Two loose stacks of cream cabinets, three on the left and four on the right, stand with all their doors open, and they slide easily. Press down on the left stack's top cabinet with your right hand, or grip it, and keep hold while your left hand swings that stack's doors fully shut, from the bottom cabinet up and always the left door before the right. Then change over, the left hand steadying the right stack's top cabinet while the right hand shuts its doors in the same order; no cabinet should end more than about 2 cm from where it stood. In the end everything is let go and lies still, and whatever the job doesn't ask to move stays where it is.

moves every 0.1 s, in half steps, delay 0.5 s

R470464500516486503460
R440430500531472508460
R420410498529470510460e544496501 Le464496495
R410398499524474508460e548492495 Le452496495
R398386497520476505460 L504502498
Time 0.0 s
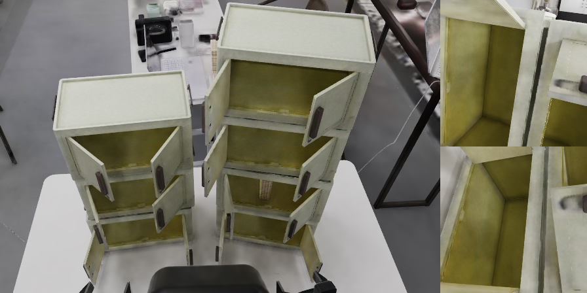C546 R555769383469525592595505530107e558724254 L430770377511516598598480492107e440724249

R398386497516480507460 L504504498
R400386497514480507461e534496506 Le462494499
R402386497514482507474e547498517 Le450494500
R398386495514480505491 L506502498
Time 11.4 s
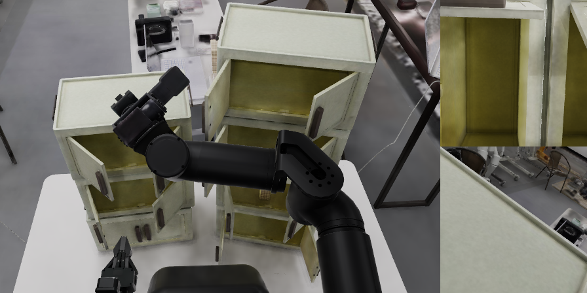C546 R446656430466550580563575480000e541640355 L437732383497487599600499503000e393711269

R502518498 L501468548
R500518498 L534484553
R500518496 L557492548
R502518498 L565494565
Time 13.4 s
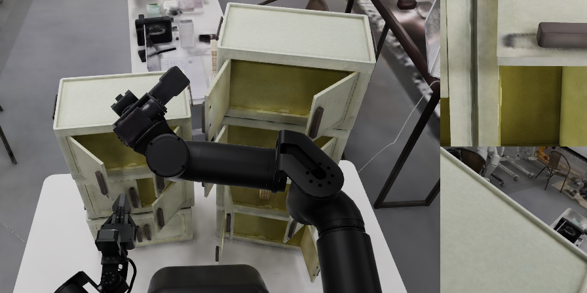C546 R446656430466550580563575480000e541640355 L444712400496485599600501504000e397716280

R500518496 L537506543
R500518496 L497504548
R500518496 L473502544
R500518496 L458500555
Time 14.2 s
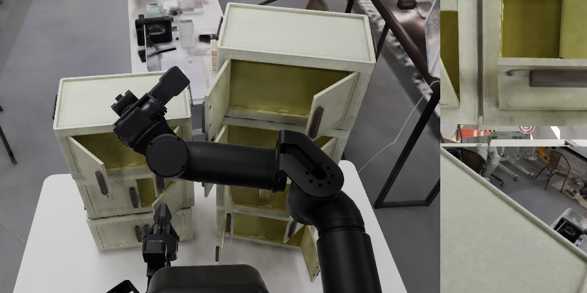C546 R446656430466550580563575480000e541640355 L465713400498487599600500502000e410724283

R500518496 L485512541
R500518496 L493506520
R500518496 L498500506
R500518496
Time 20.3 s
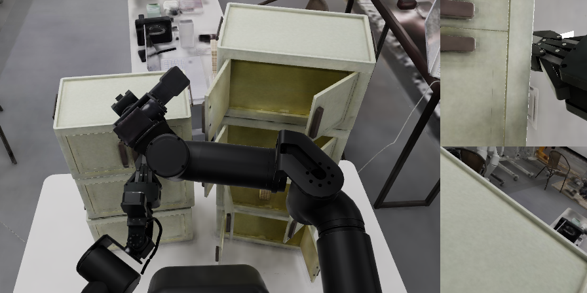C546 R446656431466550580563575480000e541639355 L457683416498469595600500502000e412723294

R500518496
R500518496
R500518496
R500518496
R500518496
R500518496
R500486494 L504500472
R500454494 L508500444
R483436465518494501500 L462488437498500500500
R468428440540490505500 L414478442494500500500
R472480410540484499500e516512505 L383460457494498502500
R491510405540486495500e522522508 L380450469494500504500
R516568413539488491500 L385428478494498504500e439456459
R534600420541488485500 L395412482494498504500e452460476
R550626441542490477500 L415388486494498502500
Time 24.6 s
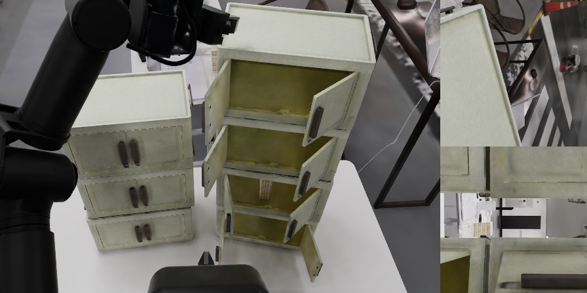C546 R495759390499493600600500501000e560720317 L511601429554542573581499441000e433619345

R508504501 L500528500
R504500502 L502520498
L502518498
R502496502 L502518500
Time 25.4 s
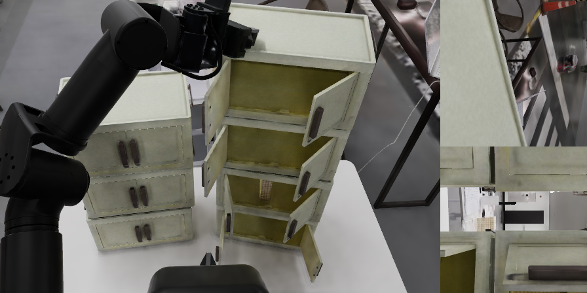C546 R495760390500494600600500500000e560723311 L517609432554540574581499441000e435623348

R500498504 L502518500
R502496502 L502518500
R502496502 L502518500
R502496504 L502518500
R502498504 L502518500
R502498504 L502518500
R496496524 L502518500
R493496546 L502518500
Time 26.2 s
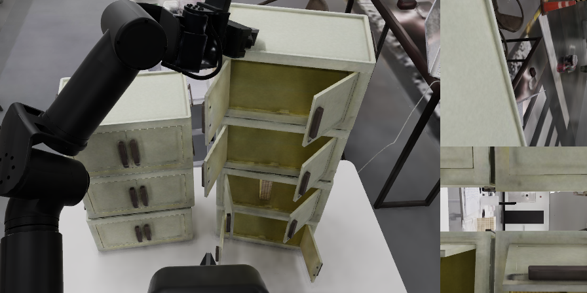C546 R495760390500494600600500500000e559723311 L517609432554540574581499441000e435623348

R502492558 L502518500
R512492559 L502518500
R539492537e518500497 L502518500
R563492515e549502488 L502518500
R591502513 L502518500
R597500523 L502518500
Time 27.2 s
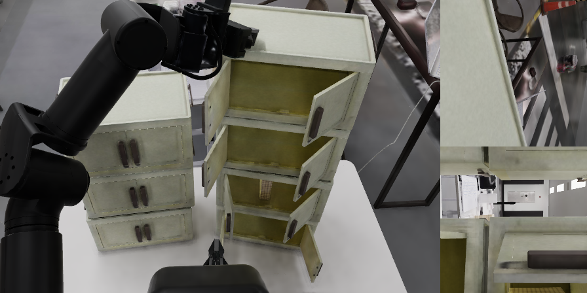C546 R505760401500494600600500500000e563722313 L517609432554540574581499441000e435623348

R541504569 L502518500
R526502560 L502518500
R511498537 L502518500
R507496521 L502518500
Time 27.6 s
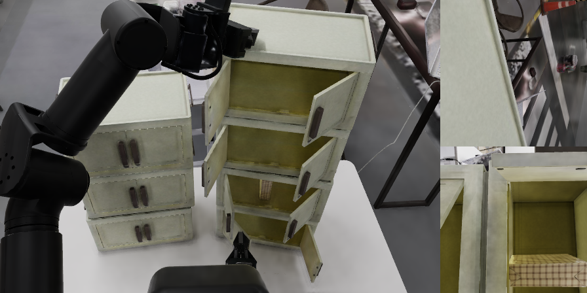C546 R522761411500494600600501500000e570720314 L517609432554540574581499441000e435623348

R506494468 L502518500
R507492424 L502518500
R540500395e597502435 L502518500
R570502387e604496421 L502518500
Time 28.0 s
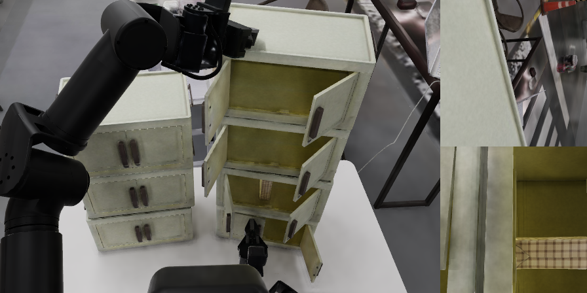C546 R528763422500494600600500500000e567719316 L517609432554540574581499441000e435623348

R608502394 L502518500
R612498400 L502518500
R619496412 L502518500
R622500421 L502518500
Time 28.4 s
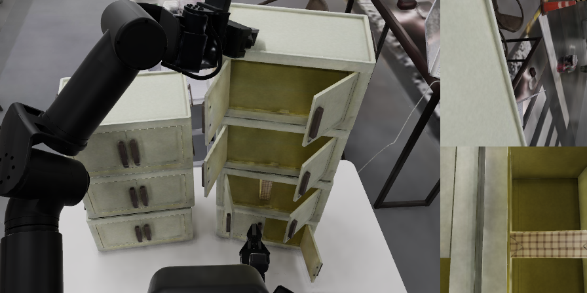C546 R529761409499492600600500501000e576718311 L517609432554540574581499441000e435623348

R629498439 L502518500
R632498453e549468453 L502518500
R615496492e530478472 L502518500
R599496523 L502518500
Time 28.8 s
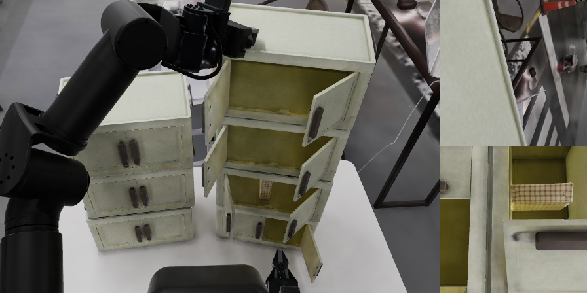C546 R552761389501493600600501500000e594714298 L517609432554540574581499441000e435623348

R548490552 L502518500
R511490565 L502518500
R463492541 L502518500
R437492509 L502518500
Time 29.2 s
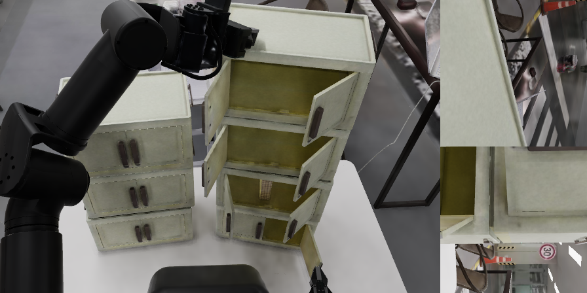C546 R577761380500494600600501500000e604708292 L517609432554540574581499441000e435623348

R411494508 L502518498
R400494519 L502518500
R399492541e457532513 L502518500
R408490555e449534518 L502518500
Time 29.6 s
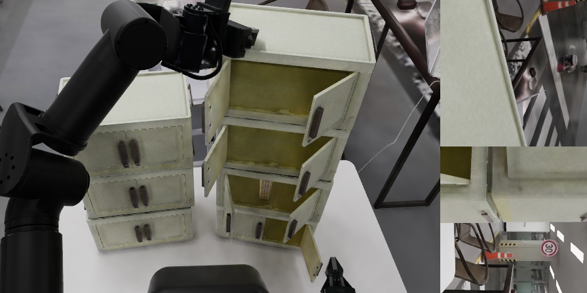C546 R581760390501494600600500499000e603708294 L517609432554540574581499441000e435623348

R427492573 L502518500
R438494586 L502518500
R461498595 L502518500
R477502595 L502518500
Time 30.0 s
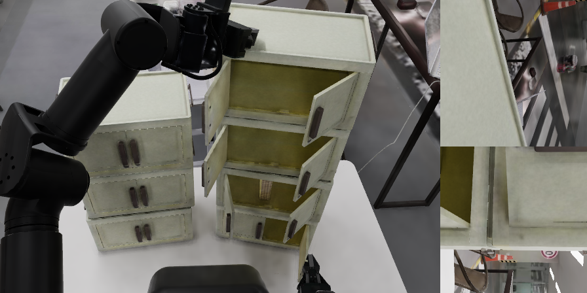C546 R562761393500494600600499500000e598712297 L517609432554540574581499441000e435623348

R493500574 L502518500
R500496552 L502518500
R504496526 L502518500
R503494510 L502518500
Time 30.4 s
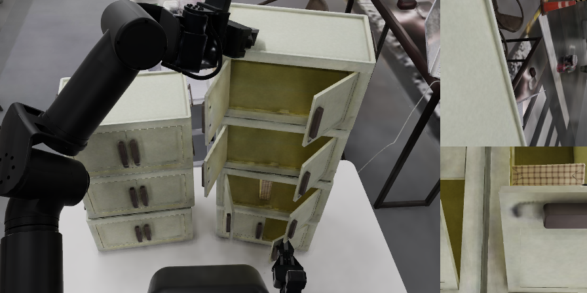C546 R549762408500494600600501500000e587717303 L517609432554540574581499441000e435623348

R502494504 L502518500
R502494504 L502518500
R502494504 L502518498
R502494504 L502518498
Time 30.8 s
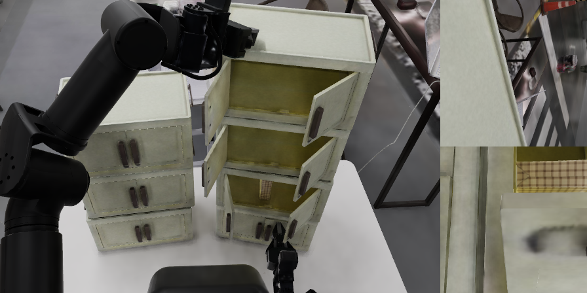C546 R548763418500494600600500500000e578719309 L517609432554540574581499441000e435623348

R502494504 L502518500
R502494504 L502518500
R502496504 L502518500
R502496504 L502518500
R502496504 L502518500
R502496504 L502518500
R502496504 L502518500
R494472473 L502518498
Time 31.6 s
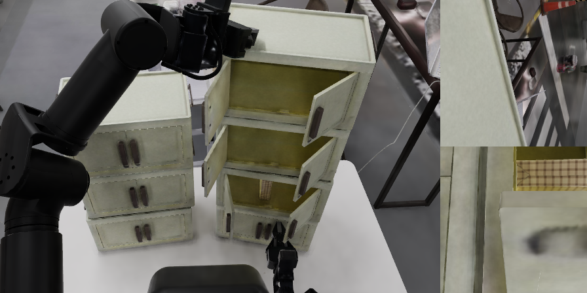C546 R548763418500494600600500500000e578719310 L517609432554540574581499441000e435623348

R486450441504500500500 L502518498
R458442415 L502518500
R435442405500498500500 L502518500
R414430410 L502518500
R408430417502496500500 L502518500
R399424429e498510472 L502518500
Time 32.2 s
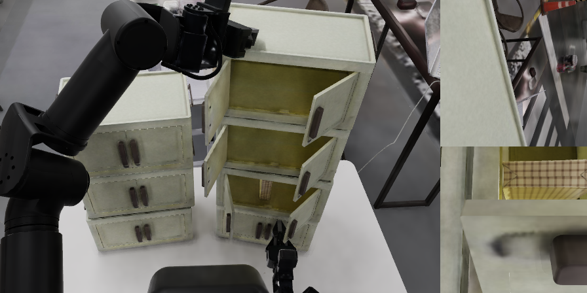C546 R547756414501491600600500499000e583717308 L517609432554540574581499441000e435623348

R396422436504498502500e480520474 L502518500
R399418457 L502518498
R398420475502498502500 L502518500
R412420502 L502518500
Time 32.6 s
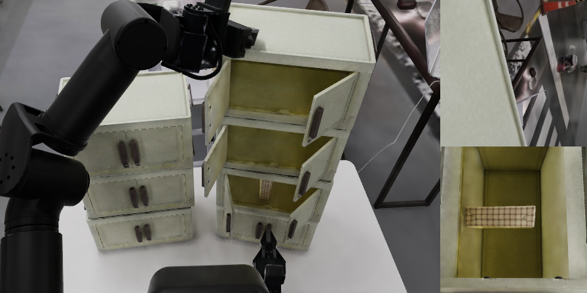C546 R532742397501489599600499499000e592715302 L517609432554540574581499441000e435623348

R426424521e445522516 L502518500
R467438540e465512512 L502518500
R501454544 L502518498
R541480537 L502518498
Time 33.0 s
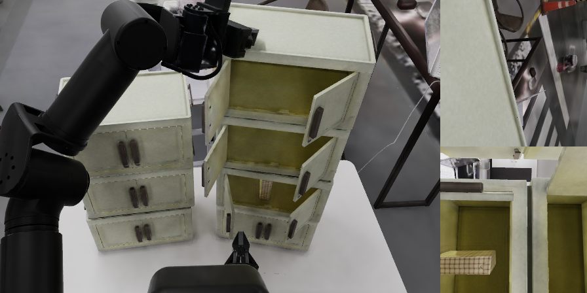C546 R511726388501487599600499499000e587718301 L517609432554540574581499441000e435623348

R566490527 L502518500
R585502540 L502518500
R588504559 L502518500
R579508574e524486502 L502518500
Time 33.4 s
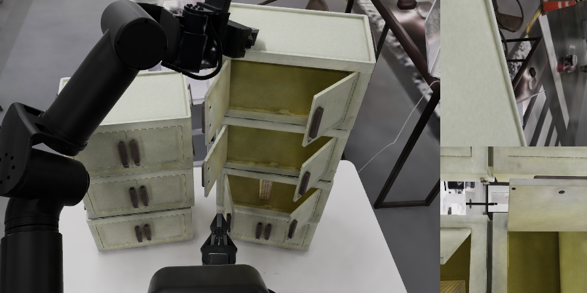C546 R503714395500487599600500500000e582719304 L517609432554540574581499441000e435623348

R564512579e503494508 L502518500
R543518567 L502518500
R526516556 L502518500
R510510533 L502518498
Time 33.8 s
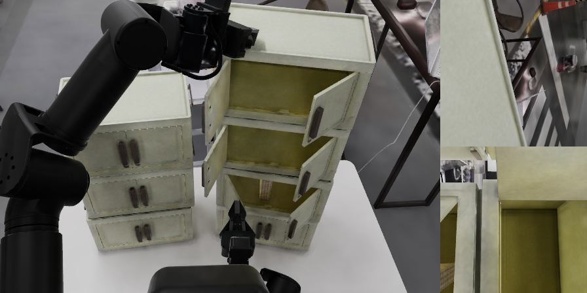C546 R515712402499486599600500501000e588716305 L517609432554540574581499441000e435623348

R505506514 L502518498
R505502464 L502518498
R506498422 L502518498
R522500387 L502518498
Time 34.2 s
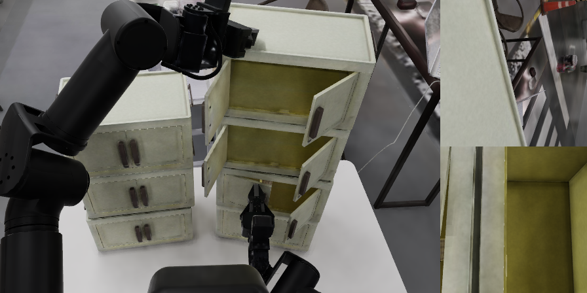C546 R527714418499486599600500501000e591714307 L517609432554540574581499441000e435623348

R541504375e568474413 L502518498
R565504380e577456409 L502518498
R578504389 L502518498
R581504428 L502518498
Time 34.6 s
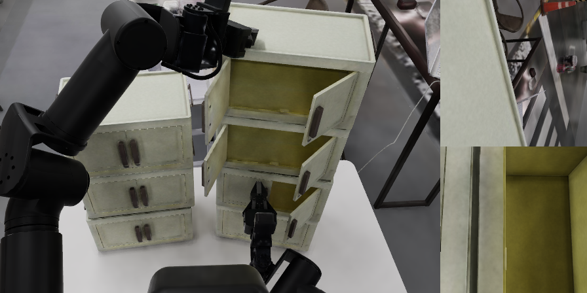C546 R529713413501485599600500499000e594712303 L517609432554540574581499441000e435623348

R579506458 L502518498
R562506502 L502518498
R544510533 L502518498
R508506551 L502518498
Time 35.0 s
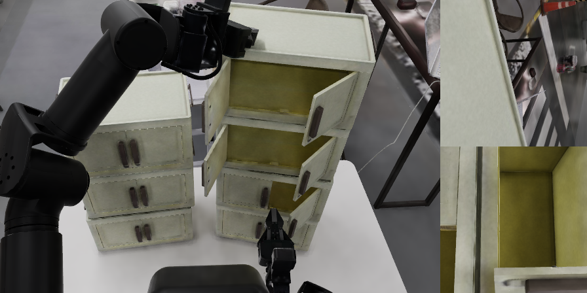C546 R540711390500485599600500500000e607705290 L517609432554540574581499441000e435623348

R478502553e467544516 L502518498
R467500568e454554525 L502518498
R474500582 L502518498
R486502585 L502518498
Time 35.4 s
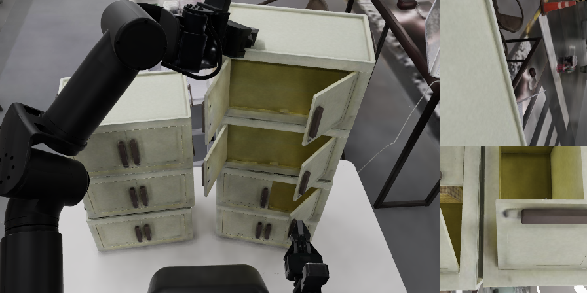C546 R552712388500486599600500500000e615696286 L517609432554540574581499441000e435623348

R492508582 L502518498
R500514560 L502518498
R501514542 L502518498
R501510520 L502518498
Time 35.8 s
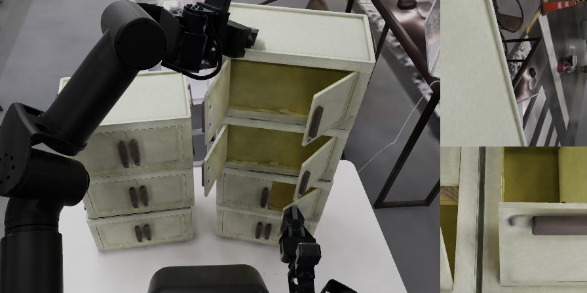C546 R549713400499487599600499501000e610703290 L517609432554540574581499441000e435623348

R500504506 L502518498
L502518498
L502518498
L502518498
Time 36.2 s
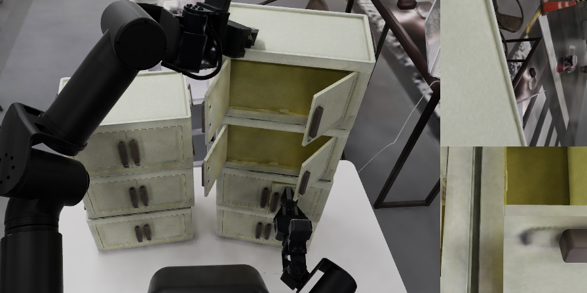C546 R548715416500486599600499500000e602708298 L517609432554540574581499441000e435623348

L502518498
L502518498
L502518498
L502518498
L502518498
L502518498
L502518498
L502518498
R496488476502500500500 L502518498
R491472451504500500500 L502518498
R463462433504498500500 L502518498
R437458431504498500500 L502518498
R407450431504498500500 L502518498
R393446432504498500500 L502518498
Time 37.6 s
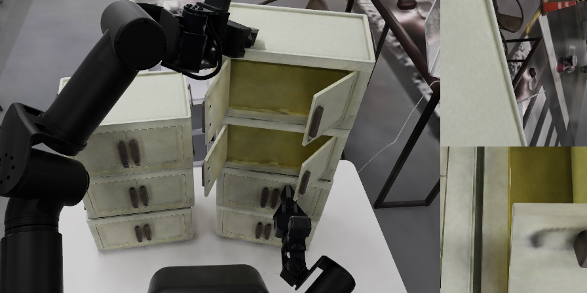C546 R548713415500485599600500500000e602709298 L517609432554540574581499441000e435623348

R380440439506496502500e438550502 L502518498
R378440445508496503500e419556506 L502518498
R377438453508498505500 L502518498
R373436461508496505500 L502518498
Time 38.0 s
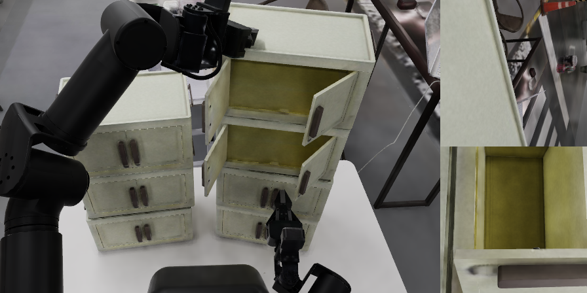C546 R537704402501481598600499499000e601710296 L517609432554540574581499441000e435623348

R377430477510496505500 L502518498
R382430489510496503500 L502518498
R401432513506498500500e396510551 L502518498
R418436528504498500500e408496553 L502518498
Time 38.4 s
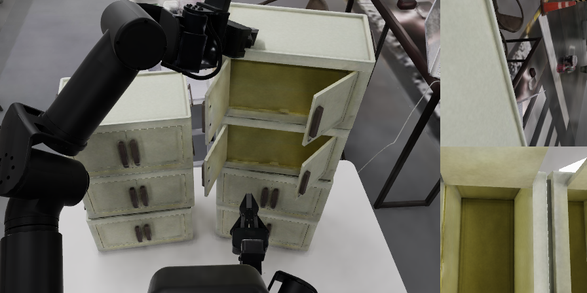C546 R513692391500476597600498499000e587718299 L517609432554540574581499441000e435623348

R447440544 L502518498
R466446554 L502518498
R497456548 L502518498
R517466539e513474543 L502518498
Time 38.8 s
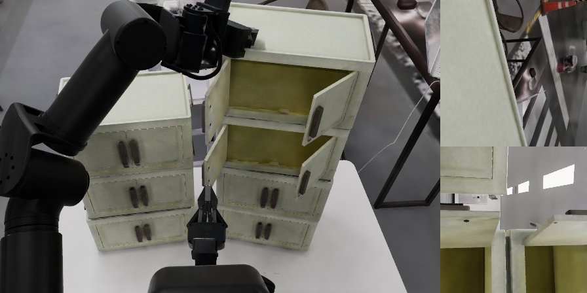C546 R490678390499470595600499501000e568722308 L517609432554540574581499441000e435623348

R549484510e553484520 L502518498
R575490483 L502518498
R602502481 L502518498
R621508493 L502518498
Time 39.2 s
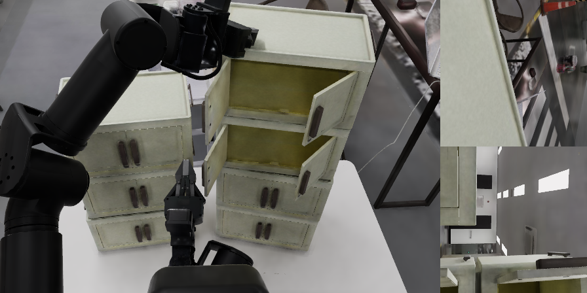C546 R483667399498469595600500502000e558720317 L517609432554540574581499441000e435623348

R625506523 L502518498
R619506545 L502518498
R602512566 L502518498
R580522580e529492486 L502518498
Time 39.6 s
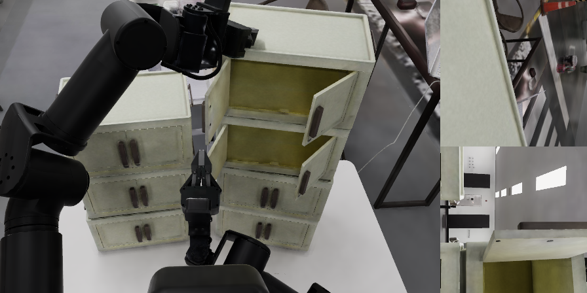C546 R497664399498469595600500502000e569717318 L517609432554540574581499441000e435623348

R551526572e502500496 L502518498
R532524558 L502518498
R512514533 L502518498
R505506516 L502518498
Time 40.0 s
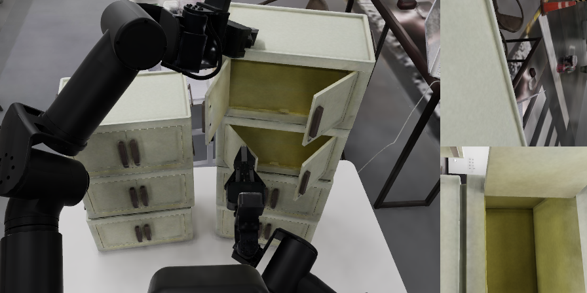C546 R519664407498468595600500503000e585715312 L517609432554540574581499441000e435623348

R503500464 L502518498
R508498422 L502518498
R526496392 L502518498
R547498383 L502518498
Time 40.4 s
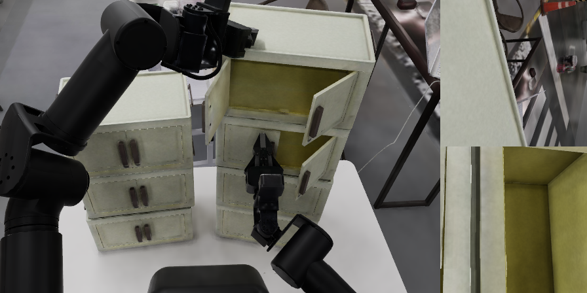C546 R527668419499469595600499501000e588714310 L517609432554540574581499441000e435623348

R566500390e582464388 L502518498
R575500401e585442382 L502518498
R581504436 L502518498
R581506466 L502518498
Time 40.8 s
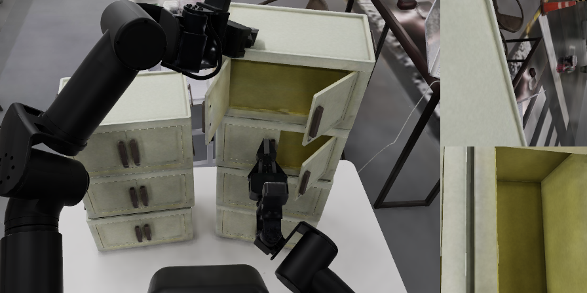C546 R530666406499468595600500501000e594712303 L517609432554540574581499441000e435623348

R562510508 L502518498
R539512537 L502518498
R508510551 L502518498
R478502553 L502518498
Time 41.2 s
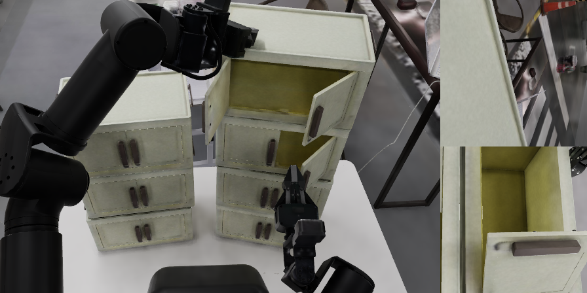C546 R545663388499468595600501502000e608704286 L517609432554540574581499441000e435623348

R465500568 L502518498
R468496580 L502518498
R480504581 L502518498
R486512577 L502518498
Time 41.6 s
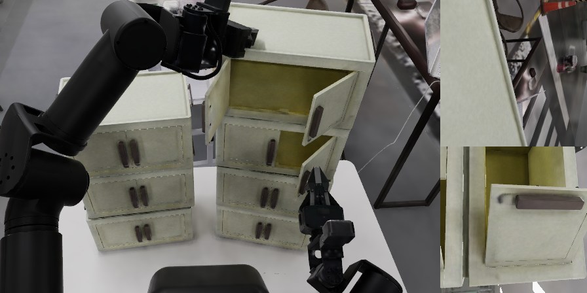C546 R553665393499469595600499501000e613698283 L517609432554540574581499441000e435623348

R494518560e461526533 L502518498
R497518542e470520520 L502518498
R499514520 L502518498
R498508506 L502518498
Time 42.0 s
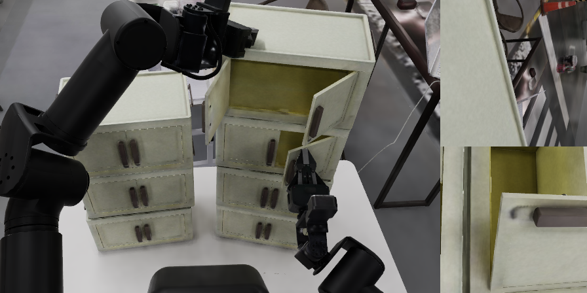C546 R548665407498469595600500502000e606706294 L517609432554540574581499441000e435623348

R498506500 L502518498
R498506500 L502518498
R498506500 L502518498
R498506500 L502518498
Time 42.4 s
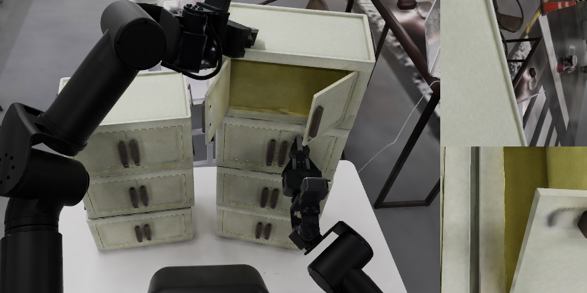C546 R547668416499468595600500501000e600709300 L517609432554540574581499441000e435623348

R498506500 L502518498
R500506500 L502518498
R500504500 L502518498
L502518498
L502518498
L502518498
L502518498
R490482469502498500500 L502518498
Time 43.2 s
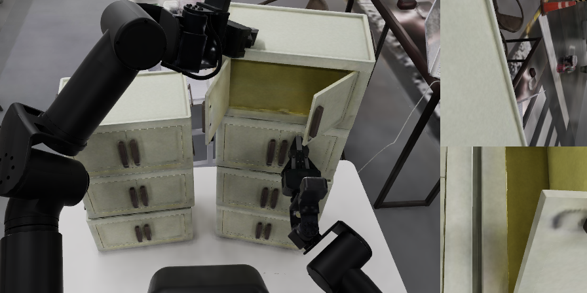C546 R547668416498469595600500502000e600709300 L517609432554540574581499441000e435623348

R483460437 L502518498
R450442416504496500500 L502518498
R422438412506494500500 L502518498
R394436416506492500500 L502518498
R381432421508494503500 L502518498
R369428430510492503500e394538581 L502518498
R360430440510488503500e373528589 L502518498
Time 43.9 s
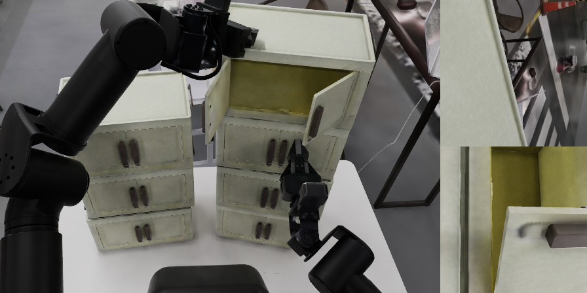C546 R543662406498468595600499502000e600709300 L517609432554540574581499441000e435623348

R357434460510488505500 L502518498
R354438473510490503500 L502518498
R365452506508494501500 L502518498
R375460531504496500500 L502518498
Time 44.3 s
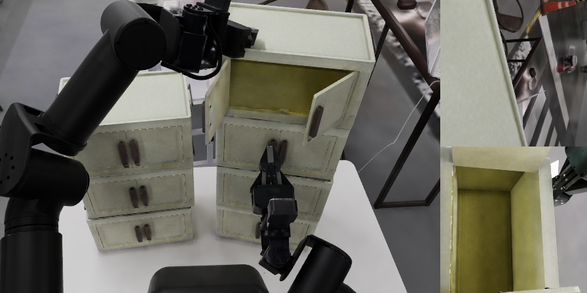C546 R524652393496465594600499504000e591712307 L517609432554540574581499441000e435623348

R407472559 L502518498
R432476575 L502518498
R479484571e501456544 L502518498
R508488557e531462538 L502518498
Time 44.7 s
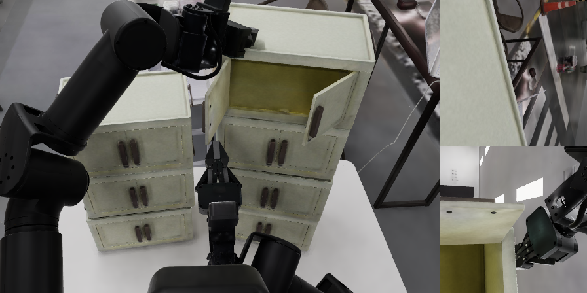C546 R493640387491460591600500510000e564714325 L517609432554540574581499441000e435623348

R553490514 L502518498
R578494474 L502518498
R613496464 L502518498
R632500473e618512454 L502518498
